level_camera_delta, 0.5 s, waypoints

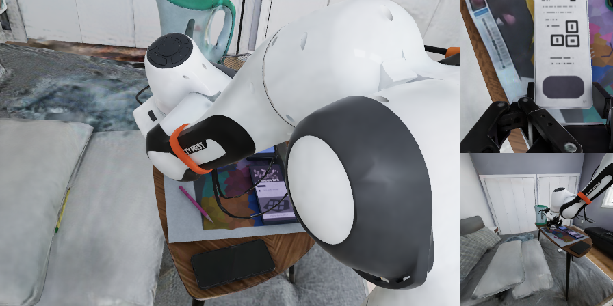R -13 642 660, 11 92 38, 97 -3 -22, 63. Camera 702, 7 70 71, 99 -10 0

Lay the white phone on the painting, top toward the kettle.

R494536478514463502487
